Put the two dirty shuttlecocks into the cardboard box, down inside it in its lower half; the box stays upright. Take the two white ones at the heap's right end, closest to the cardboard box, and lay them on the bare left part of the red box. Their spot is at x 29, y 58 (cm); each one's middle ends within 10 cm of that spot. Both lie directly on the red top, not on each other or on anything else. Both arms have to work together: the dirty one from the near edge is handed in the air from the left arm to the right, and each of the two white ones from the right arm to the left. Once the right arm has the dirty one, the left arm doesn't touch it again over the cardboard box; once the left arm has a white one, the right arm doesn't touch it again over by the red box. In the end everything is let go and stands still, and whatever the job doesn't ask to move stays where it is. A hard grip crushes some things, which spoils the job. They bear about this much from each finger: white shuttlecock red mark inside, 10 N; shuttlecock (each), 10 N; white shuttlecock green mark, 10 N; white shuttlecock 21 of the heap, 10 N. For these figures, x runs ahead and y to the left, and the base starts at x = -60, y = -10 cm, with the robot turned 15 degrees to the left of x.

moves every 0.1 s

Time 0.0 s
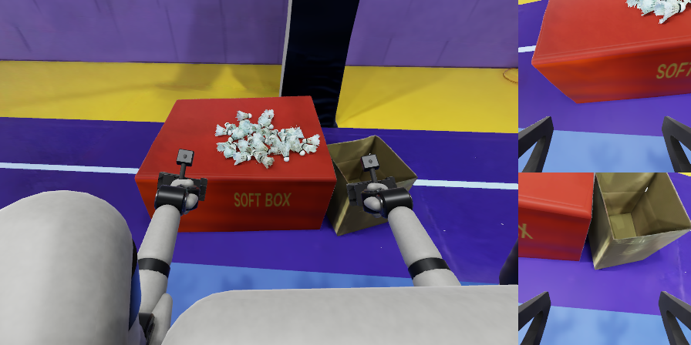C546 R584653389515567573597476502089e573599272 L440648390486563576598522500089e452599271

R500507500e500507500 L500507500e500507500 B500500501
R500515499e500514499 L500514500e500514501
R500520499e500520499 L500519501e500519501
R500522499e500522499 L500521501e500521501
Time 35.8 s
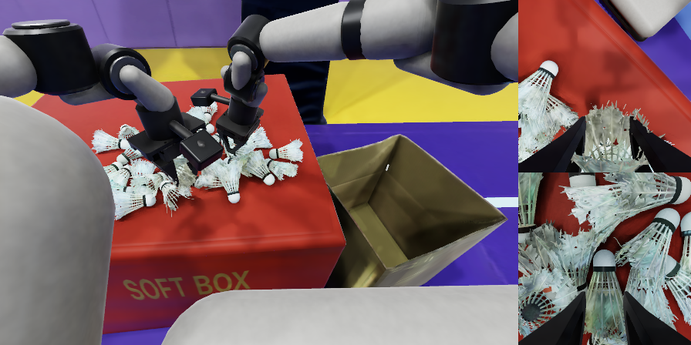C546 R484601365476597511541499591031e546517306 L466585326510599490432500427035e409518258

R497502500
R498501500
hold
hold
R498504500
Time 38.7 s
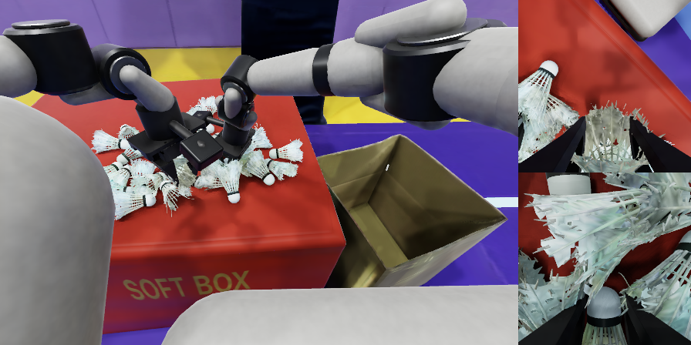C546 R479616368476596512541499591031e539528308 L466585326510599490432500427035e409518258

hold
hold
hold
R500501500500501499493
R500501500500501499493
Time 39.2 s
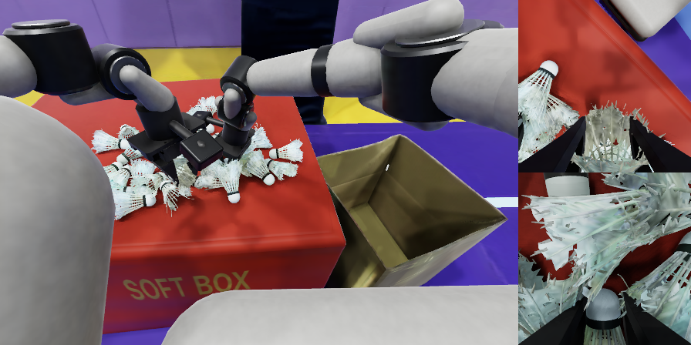C546 R479616368476596512541499591027e539528308 L466585326510599490432500427035e409518258

hold
hold
hold
hold
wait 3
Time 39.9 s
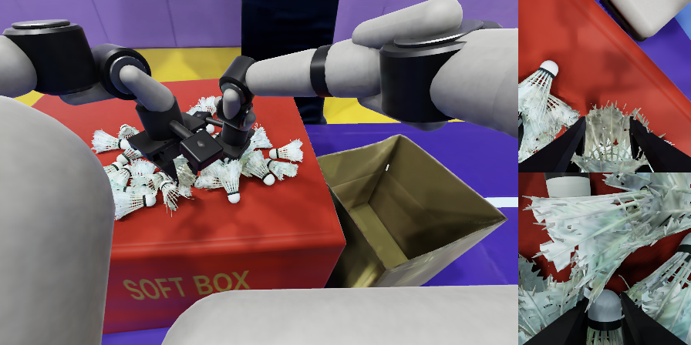C546 R479616368477597512541499591025e539528308 L466585326510599490432500427035e409518258

hold
R501495500
R501490499
R500482500
R501476502
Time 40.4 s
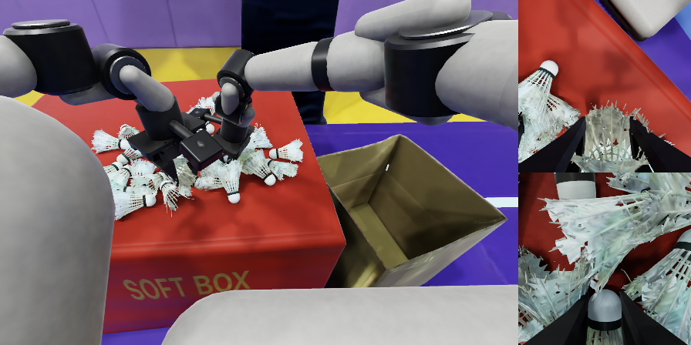C546 R479612367477597512541498591025e539525308 L466585326510599490432500427035e409518258

R502468502
R502463500
R508459498
R515459497
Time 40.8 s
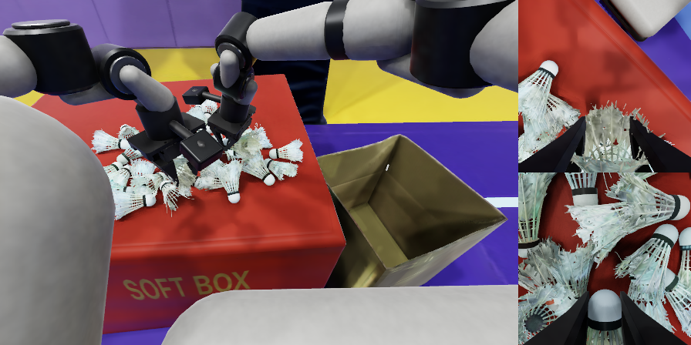C546 R481598366477597512541498591025e543517306 L466585326510599490432500427035e409518258

R524466496
R528471496
R524482496
R520489497
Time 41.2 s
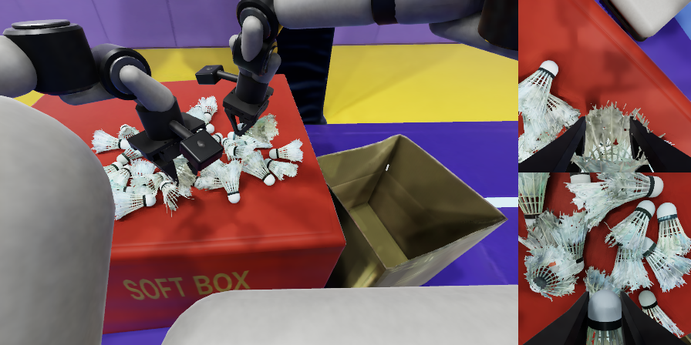C546 R490588365477597513542498591025e551509303 L466585326510599490432500427035e409518258

R510497496
R503499498
hold
hold
hold
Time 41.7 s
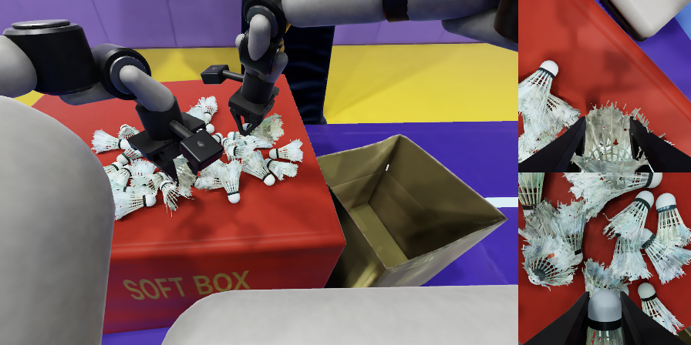C546 R492588364477597512542498591025e553508302 L466585326510599490432500427035e409518258

hold
hold
hold
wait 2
R519501497498500498500 L504491503496495495500
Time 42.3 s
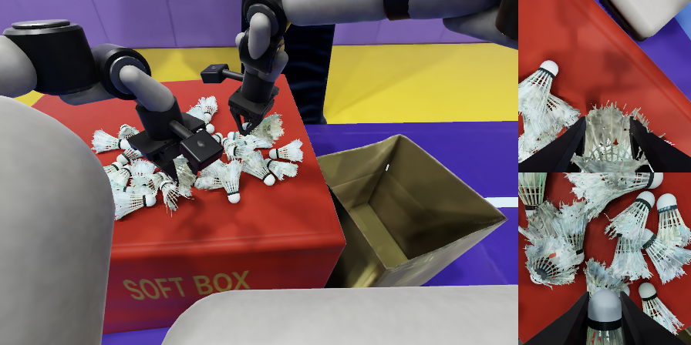C546 R492587363477597511541499591025e554507302 L467585326512599489433500426035e409518258

R539501494497501496500 L508481506493490489500
R555500496497503494500 L509474509491487486500
R558499497497503494500 L509471511491485486500
R558499494497502494500 L510471511491485485500
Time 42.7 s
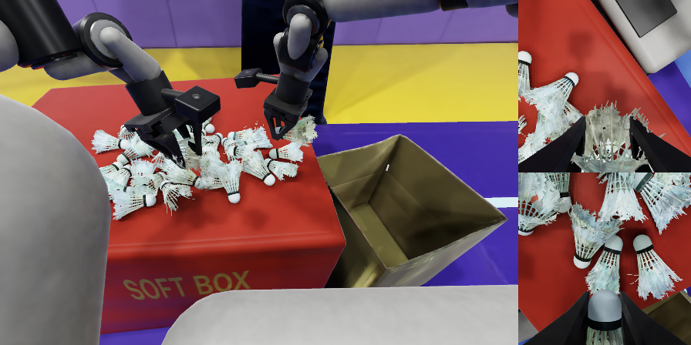C546 R512588360484599505543502590025e563503297 L471575329534592481447502415035e409518259

R559500493497502493500 L510470510490485485500
R560499494497503493500 L509470511490484485500
R558498494497503494500 L510470511490485485500
R557499494497502494500 L510470511490485485500
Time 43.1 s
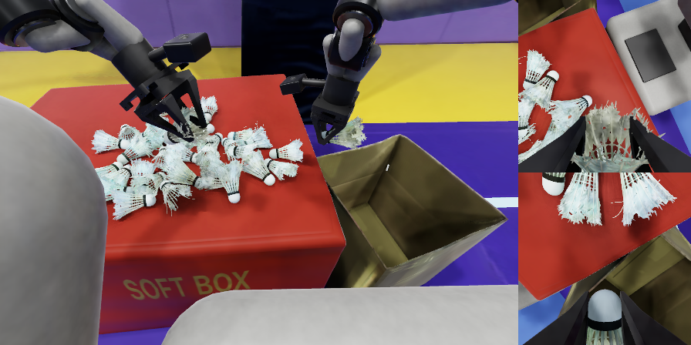C546 R536588356494600499547503588025e572499291 L475563333558578477466497406035e410517260

R557499494497502494500 L510469511490484485500e503494499
R556499494497502494500 L511469511491484485500
R556499494497501494500 L511470510491485485500
R552505494497501495500 L510471510490485484500
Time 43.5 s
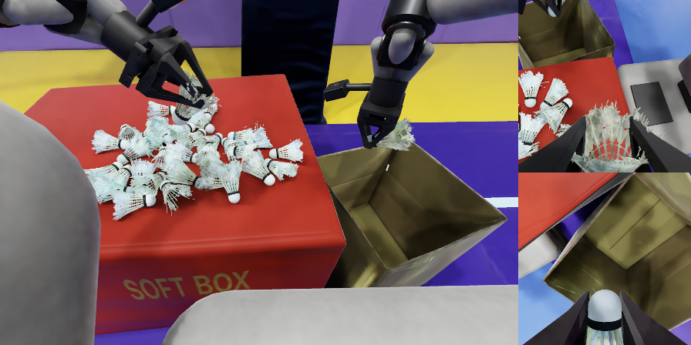C546 R559588353502600493549504587025e577497286 L480550337579559482486489402035e411515260

R548511496498501495500 L509471511489484484500
R539525498499501497500 L508472511489484485500
R532536499499501498500 L508472510490484485500
R524551498 L508473510489484485500
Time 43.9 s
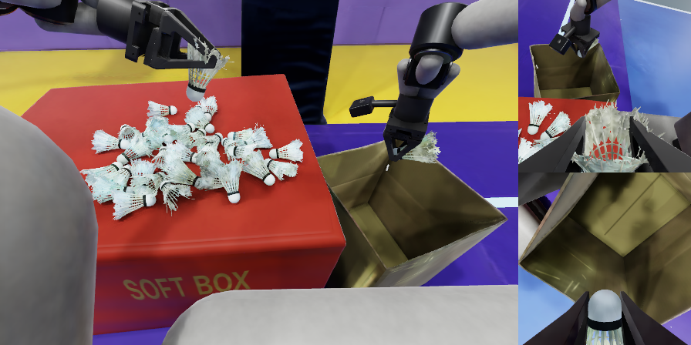C546 R574598352506599491551504586025e582501286 L485537341593536494503476403035e411513259

R518557499 L507473510489485485500
R511559500 L508473510489485485500
R508560499 L507473510489484485500
R502561500 L506477507490487487500
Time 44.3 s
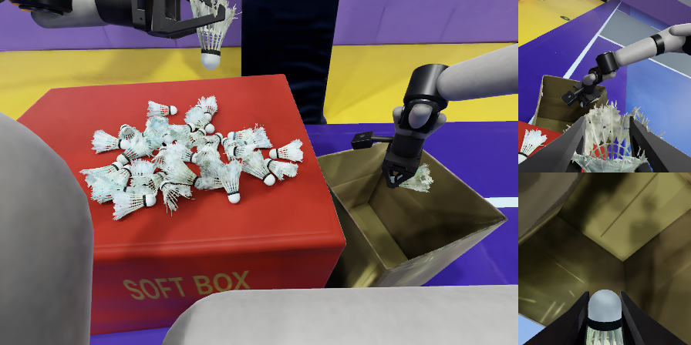C546 R580621351507599491552504585025e584514293 L488525347598514511516460410035e411511256

R498562500 L507480505491489489500
R496562501 L505487503494492493500
R495561500 L503493501496496496500
R495561500 L501498500498498498500
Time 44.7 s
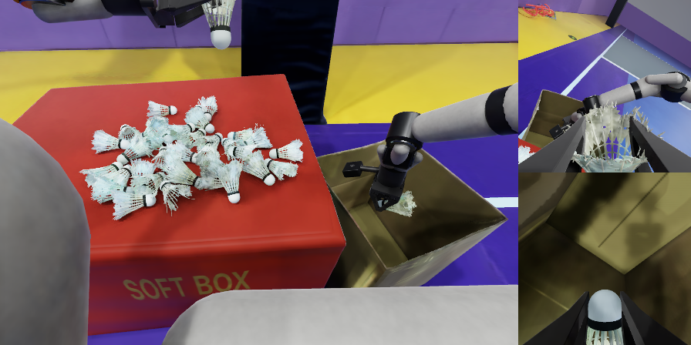C546 R580644352507599491552504585025e582530299 L490520348598506520520452415035e412510255

R495562500
R495562499 L501502499
R494562498
R493555498
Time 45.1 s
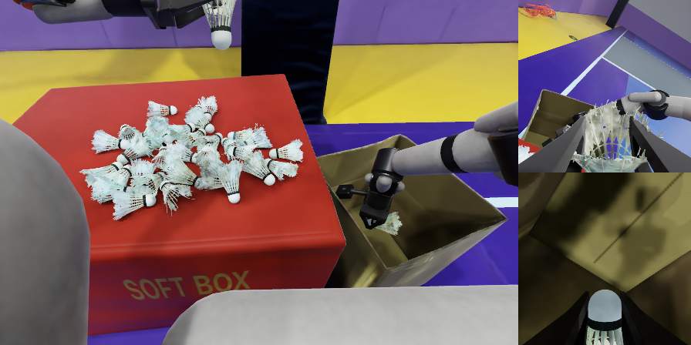C546 R581667352508599491552504586025e577548303 L490520348598506520521451415035e412510255

R492548498
R492534499
R492523498
R493512499
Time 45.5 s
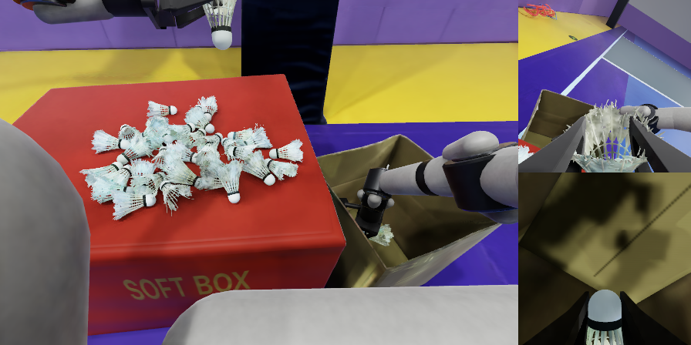C546 R580679351507599491551504586025e570559303 L490520348598506520521451415035e412510255

R495505501
R498502501
R498502502
R498502502
R498501502
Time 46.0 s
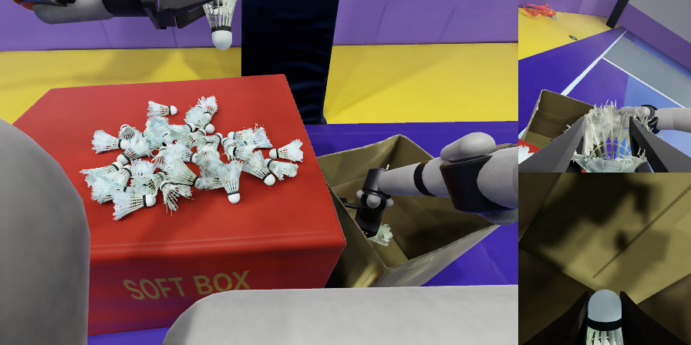C546 R579679352508599491551504586025e570560303 L490520348598506520521451415035e412510255

R497502501
R497501501
R498501500
hold
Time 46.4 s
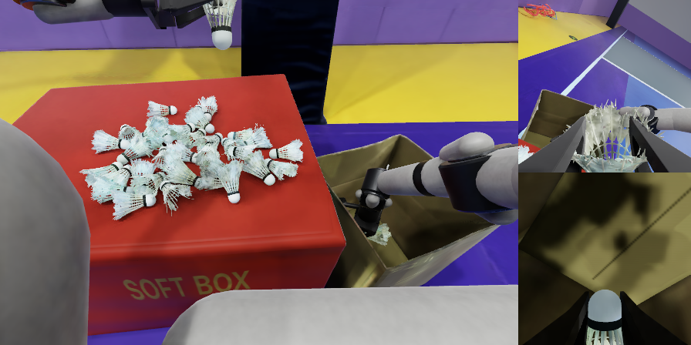C546 R579679352507599492551504586025e570560303 L490520348598506520521451415035e412510255

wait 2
R501508500e500508500 L500507500e500508500
R501515500e500515500 L500514500e500515500
R502521495e500519500 L498521501e501520500
R502523497e501522500 L498525501e502523499
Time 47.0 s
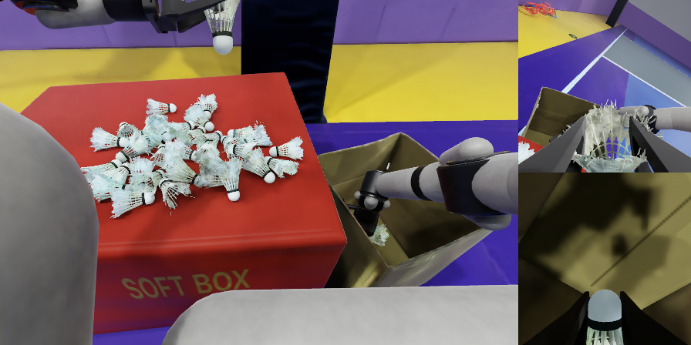C546 R580679354507599492549504587025e572560304 L492520348598506521522451415035e414509254

R502521497e501520501 L499523501e503523499
R502522498e501520501 L500521501e504525499
R500520502e500521502 L500519501e503525500
R500520503e500521501 L501521500e501525501
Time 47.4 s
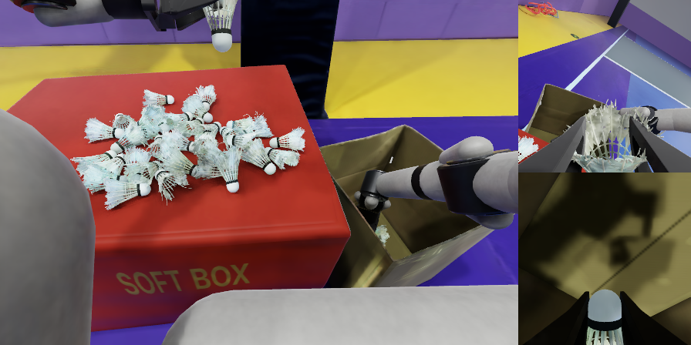C547 R576680350506599492549504587025e569561301 L489520345597506521522452415035e411510251

R501520499e500520501 L500524500e502524500
R502522499e500522501 L499524501e503524499
R501522502e500523501 L499521501e502524500
R501521499e500520501 L500521500e503524500
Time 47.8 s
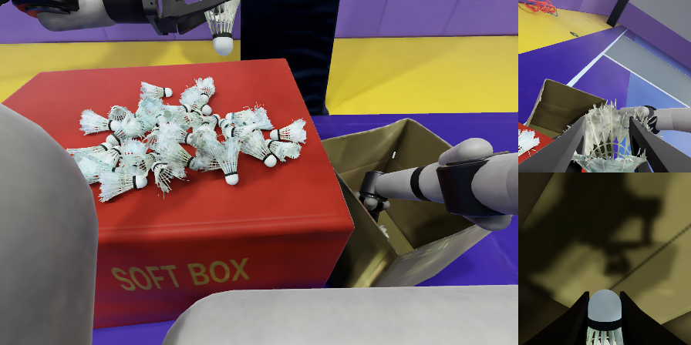C546 R581680353507599491550504587025e573560305 L493520349598506521521451416035e415509255

R502522499e501521501 L500522500e503525499
R501521502e501522501 L499522501e502525500
R502520498e500519501 L499523500e503524499
R503522498e500521501 L499523501e504525499
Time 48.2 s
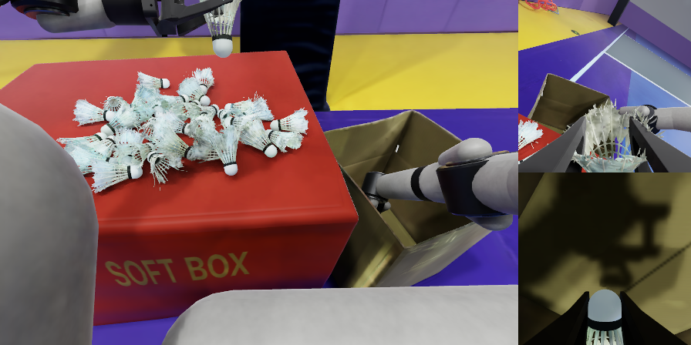C547 R580682351507599490550505587025e571563303 L491523347597506522522451416035e414512253

R502521503e500522501 L500520501e503525500
R501520505e500521501 L502521500e502525501
R501514499e501514501 L500517500e502518500
R502511498e501510501 L499511501e503513499
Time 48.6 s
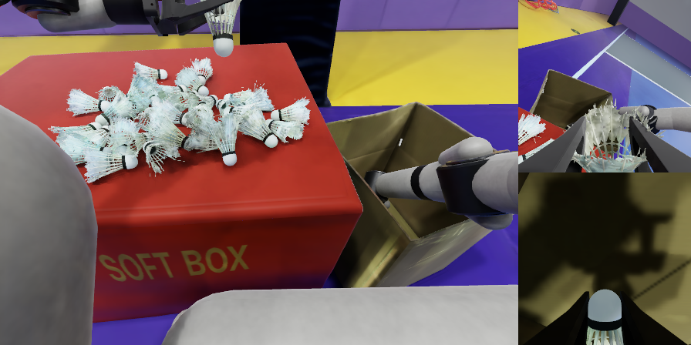C546 R584678351506599492549504587025e576559302 L496519346598506521521451416035e418508253

R501505500e500505501 L499504500e503508499
R502504499e500503501 L499503500e503507499
R502503500e501503501 L500504500e503507499
R502504498e501503501 L500504501e504507499
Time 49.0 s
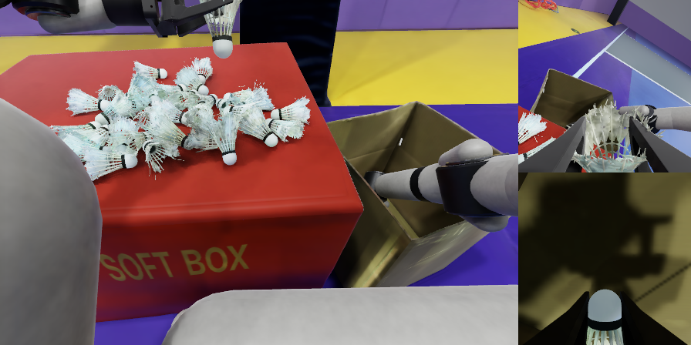C546 R584679351506599491549504587025e576560302 L496520346598506521522451416035e418509253

R501504497e501503501 L500503501e504507499
R501505503e500505501 L501502501e503508500
R501502505e500504501 L501502500e501507501
R502503501e500503501 L501504499e501506501
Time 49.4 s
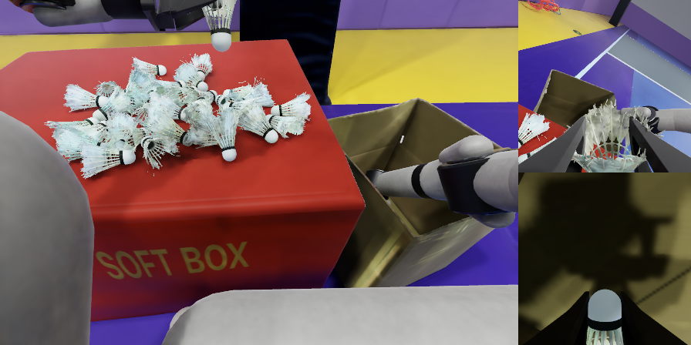C546 R580678351506599491551504586025e571559302 L492519348598506520520452415035e412509255

R501504499e500503501 L501505500e502506500
R502504499e501504501 L499505500e502506500
R502504499e501504501 L499503500e502506500
R502504499e501503501 L500505500e503507499
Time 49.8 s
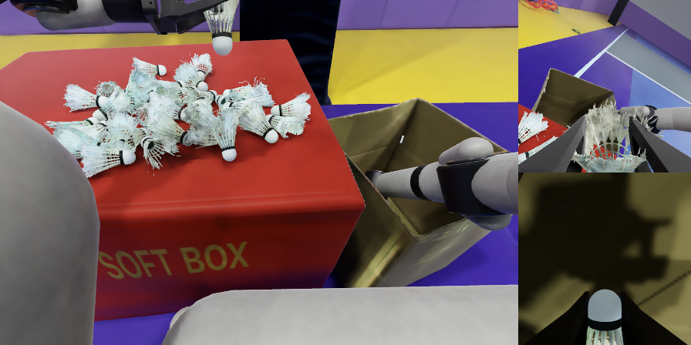C546 R579679352506600492551504586025e571560302 L492520348598506519520451415035e412509256

R502505497e500503501 L500505500e504507499
R502504497e500503501 L500503501e504507499
R502504503e500505501 L501502501e502508500
R500502506e500503501 L501502500e501506501
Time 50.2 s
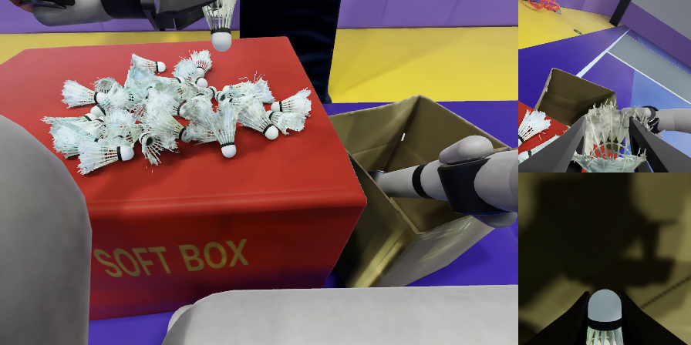C546 R580678353507599491550505587025e572559305 L491519349597506523523451416035e414508254

R501502503e501503501 L500503500e501505501
R501502500e501502500 L500503500e501505500
R501503497e500502500 L500502500e501504500
R501502498e500501500 L499502500e502503500
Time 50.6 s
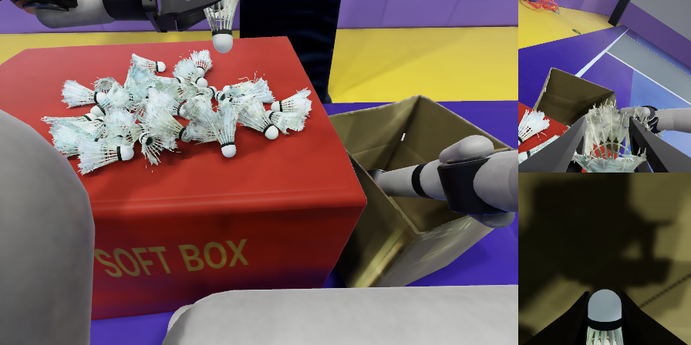C546 R580678355507599492549504587025e572559306 L491519349597506522522451416035e414509255

R501501499e500501501 Le502503499
Re500501501 Le502503500
hold
hold
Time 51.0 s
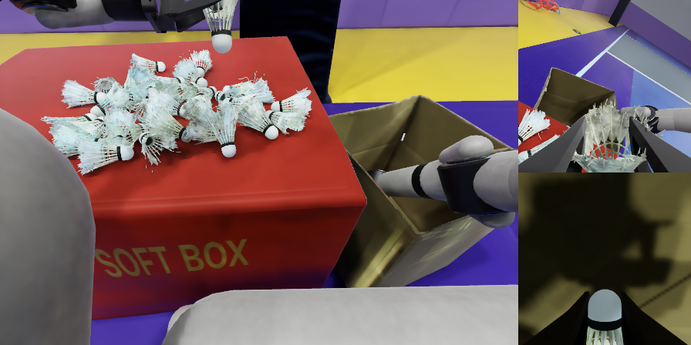C546 R580678354507599491549504587025e572559305 L491519349597506522522451416035e414509255

hold
hold
R501500500500500500520
R501500500500500500520
R500491500500500500511
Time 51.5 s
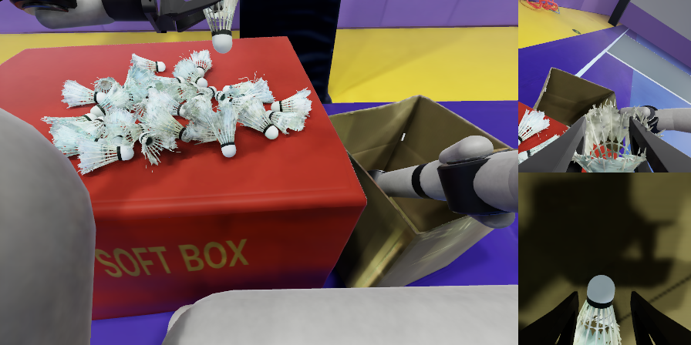C546 R579678354506599491549505587043e572558305 L491519349597506522522451416035e414509255

R499483500
R504466503
R508454504
R509444506
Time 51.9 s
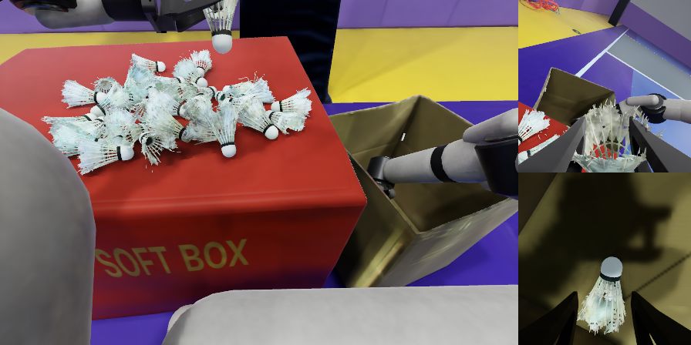C546 R578665353506599490548506587043e579547305 L491519349597506522522451416035e414509255

R508440506
R507439505
R507439504
R505440502
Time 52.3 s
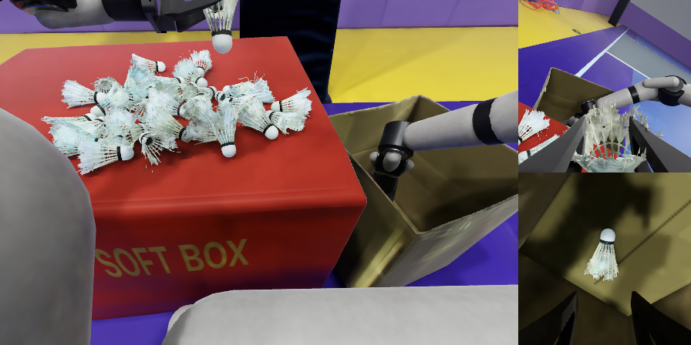C546 R578641354506599491548504587043e585528302 L491519349597506522522451416035e414509255

R505440502
R504440502
R504440502
R503440501
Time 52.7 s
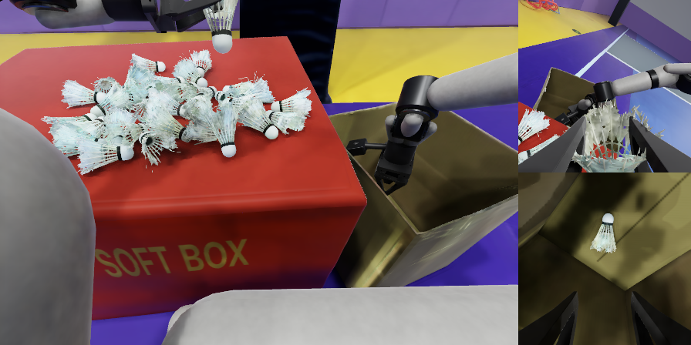C546 R579618354507599491548504587043e587512295 L491519349597506522522451416035e414509255

R503440501
R503440501
R503440501
R503441500
